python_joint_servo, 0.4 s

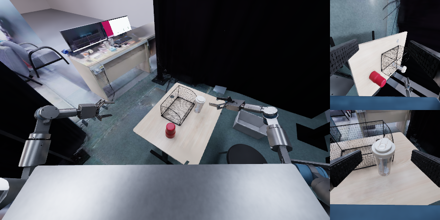R joints 127 -60 -91 -46 83 62 -77, 671 -384 217, 68 55 -48, 63 -77 0, 92. L joints -95 -73 84 -107 -50 72 -57, 573 382 250, 60 -50 -62, 53 -33 78, 92. Torso joints 34. Base. Camera 53 -2 886, 62 1 -78, 0 -100 -1
right.servo_j([2.214, -1.047, -1.586, -0.801, 1.448, 1.076, -1.346])
right.gripper.move(0.092)
left.servo_j([-1.659, -1.267, 1.468, -1.872, -0.877, 1.260, -0.987])
left.gripper.move(0.092)
torso.move(0.034)
base.move(0.000, 0.000, 0.000)

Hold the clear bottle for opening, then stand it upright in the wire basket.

right.servo_j([2.298, -1.172, -1.632, -0.485, 1.500, 0.931, -1.582])
right.gripper.move(0.093)
